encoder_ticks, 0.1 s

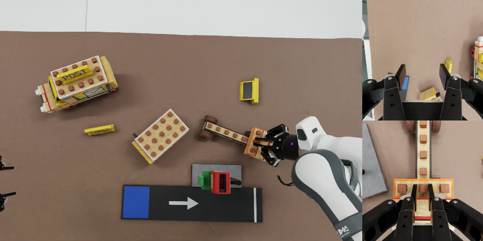R joints -16 -6 23 -141 49 141 -98, 497 -266 104, 17 48 -86, 93 -36 -2, 19. L joints 7 -32 -8 -132 -5 101 -95, 391 410 292, 0 -1 -100, 99 17 0, 57. Camera 450 10 878, 15 -2 -99, 0 -100 2
1869,1983,2307,441,2611,3647,931,19,2127,1689,1957,548,1994,3200,962,57

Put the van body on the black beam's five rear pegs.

1868,1978,2305,441,2607,3642,933,19,2127,1689,1957,548,1994,3200,962,58
